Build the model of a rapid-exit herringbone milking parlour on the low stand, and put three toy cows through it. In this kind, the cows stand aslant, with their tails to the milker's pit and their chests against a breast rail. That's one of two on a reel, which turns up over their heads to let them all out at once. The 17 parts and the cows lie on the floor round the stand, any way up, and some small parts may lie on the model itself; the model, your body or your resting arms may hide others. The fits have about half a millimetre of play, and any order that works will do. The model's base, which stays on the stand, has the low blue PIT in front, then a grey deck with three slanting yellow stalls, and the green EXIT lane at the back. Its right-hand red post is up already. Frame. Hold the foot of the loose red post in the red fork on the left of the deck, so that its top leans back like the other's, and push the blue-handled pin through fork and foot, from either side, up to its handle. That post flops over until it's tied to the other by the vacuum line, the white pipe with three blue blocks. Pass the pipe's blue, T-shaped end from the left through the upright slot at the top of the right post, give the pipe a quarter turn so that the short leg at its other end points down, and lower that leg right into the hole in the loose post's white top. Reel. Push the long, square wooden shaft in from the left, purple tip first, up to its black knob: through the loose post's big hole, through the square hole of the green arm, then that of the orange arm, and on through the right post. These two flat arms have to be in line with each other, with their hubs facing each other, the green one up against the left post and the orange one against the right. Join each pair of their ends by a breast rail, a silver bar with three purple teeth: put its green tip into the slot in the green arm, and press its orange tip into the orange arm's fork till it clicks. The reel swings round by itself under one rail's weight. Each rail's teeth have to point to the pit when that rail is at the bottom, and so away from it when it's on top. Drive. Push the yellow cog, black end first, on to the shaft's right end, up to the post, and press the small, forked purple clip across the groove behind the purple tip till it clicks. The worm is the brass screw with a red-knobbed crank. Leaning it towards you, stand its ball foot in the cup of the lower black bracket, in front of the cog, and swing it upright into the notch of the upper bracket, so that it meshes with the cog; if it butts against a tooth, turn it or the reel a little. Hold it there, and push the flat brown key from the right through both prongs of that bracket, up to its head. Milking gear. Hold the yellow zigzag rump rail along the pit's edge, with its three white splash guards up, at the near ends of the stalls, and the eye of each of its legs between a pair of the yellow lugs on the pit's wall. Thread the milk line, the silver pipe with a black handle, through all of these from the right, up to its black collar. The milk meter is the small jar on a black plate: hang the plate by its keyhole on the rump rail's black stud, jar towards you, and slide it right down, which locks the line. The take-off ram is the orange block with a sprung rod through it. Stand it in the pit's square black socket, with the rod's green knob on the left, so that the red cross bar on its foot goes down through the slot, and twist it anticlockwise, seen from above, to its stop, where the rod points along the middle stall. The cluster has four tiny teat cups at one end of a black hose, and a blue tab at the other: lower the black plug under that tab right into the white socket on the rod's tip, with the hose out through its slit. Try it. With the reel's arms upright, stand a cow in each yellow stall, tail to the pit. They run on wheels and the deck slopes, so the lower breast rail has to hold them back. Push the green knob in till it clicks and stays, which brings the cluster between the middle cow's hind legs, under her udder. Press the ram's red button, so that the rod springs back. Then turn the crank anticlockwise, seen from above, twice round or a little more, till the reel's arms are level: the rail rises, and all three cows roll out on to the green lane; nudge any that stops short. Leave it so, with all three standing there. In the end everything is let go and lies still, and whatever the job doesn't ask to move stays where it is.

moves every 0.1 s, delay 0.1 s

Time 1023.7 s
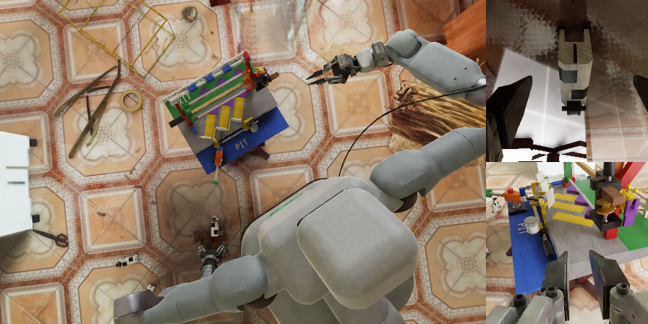C587 R552767334410536476476504597018e665691292 L464862188500587550400500500078e423716158

hold
hold
hold
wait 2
L503505505500500500487
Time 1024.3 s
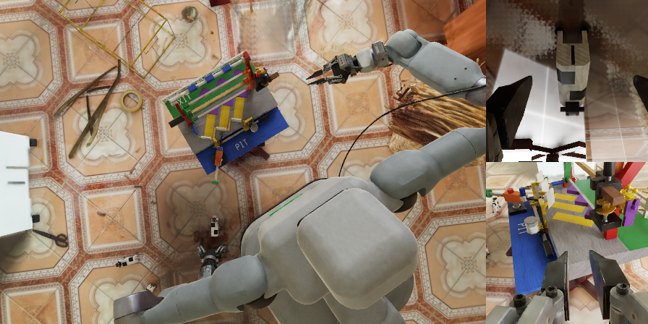C587 R552767334410536476476504597018e665691292 L464862187500587550400500500078e423716158

L506510510501500500487
L506508510501501499490
L502508506e503506497
L499510506e504507496
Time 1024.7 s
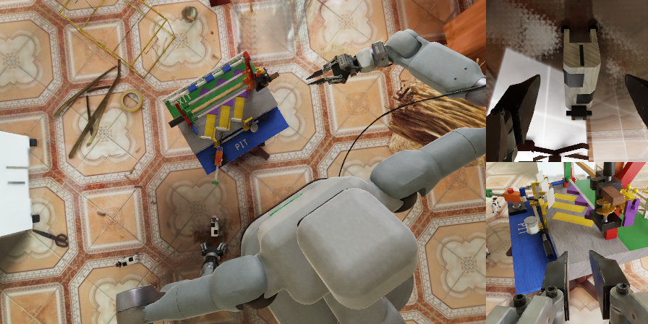C587 R552767334410536476476504597018e665691292 L466865190501587550400501500066e423720161

L498509506
L501508506
L502507506
L501504504
